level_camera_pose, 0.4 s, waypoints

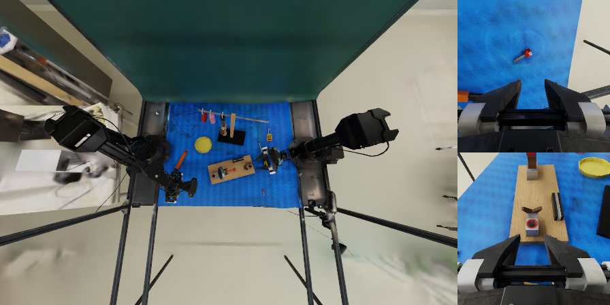R 165 746 81, -85 48 -23, -25 1 97, 37. L -285 748 -61, -12 96 -24, -8 -25 -96, 32. Camera 802, 0 98 20, 100 0 0
R541686270415548477475501597037 L429687235488596476492475404032

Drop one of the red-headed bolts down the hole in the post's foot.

L432686233490599490439486422033
